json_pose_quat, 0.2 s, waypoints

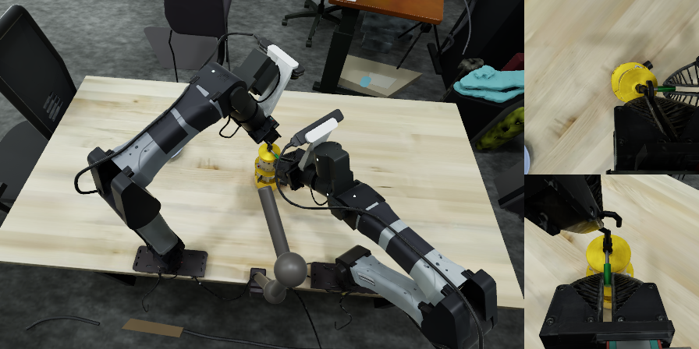R 259 -33 196, 64 61 -47, 69 -73 -1, 8. L 289 2 255, 30 -35 -89, -74 -67 1, 6. Camera -170 -8 846, 50 3 -87, 9 -100 2
{"right": {"position": [0.259, -0.033, 0.196], "rotation": [0.195, -0.799, -0.313, -0.475], "gripper": 0.008}, "left": {"position": [0.289, 0.002, 0.255], "rotation": [0.099, 0.888, -0.394, 0.214], "gripper": 0.006}}

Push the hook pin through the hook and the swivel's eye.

{"right": {"position": [0.260, -0.034, 0.194], "rotation": [0.194, -0.799, -0.314, -0.475], "gripper": 0.002}, "left": {"position": [0.288, 0.000, 0.255], "rotation": [0.101, 0.887, -0.396, 0.215], "gripper": 0.000}}
